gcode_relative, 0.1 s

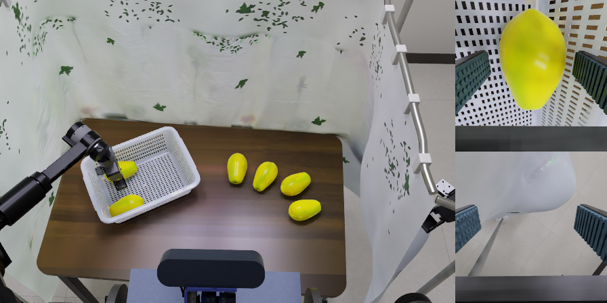R 299 -502 435, 30 -2 -95, 60 -78 20, 84. L 600 364 58, 36 11 -93, 83 42 37, 78. Camera -182 -27 1434, 53 1 -85, 2 -100 0

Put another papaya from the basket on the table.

T2 G91 G1 X-1.4 Y-1.7 Z-5.3 A-0.3 B0.6 C0.2 S77.1
